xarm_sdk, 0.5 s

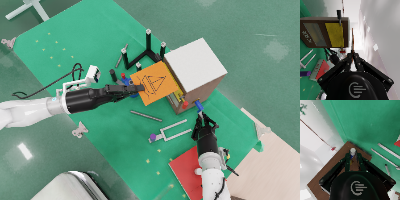R 625 -93 74, 63 51 -58, -76 23 -61, 17. L 464 103 296, 84 -54 6, -5 3 100, 3. Camera 307 -105 895, 24 25 -94, 72 -69 0
right.set_servo_cartesian([624.7, -92.8, 74.4, -133.6, 32.0, -77.9])
right.set_gripper_position(149)
left.set_servo_cartesian([464.3, 103.5, 296.2, 86.7, -0.1, 57.4])
left.set_gripper_position(29)

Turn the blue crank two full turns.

right.set_servo_cartesian([597.5, -85.3, 93.1, -127.8, 29.5, -75.1])
right.set_gripper_position(0)
left.set_servo_cartesian([464.2, 103.4, 296.2, 86.7, 0.0, 57.4])
left.set_gripper_position(0)
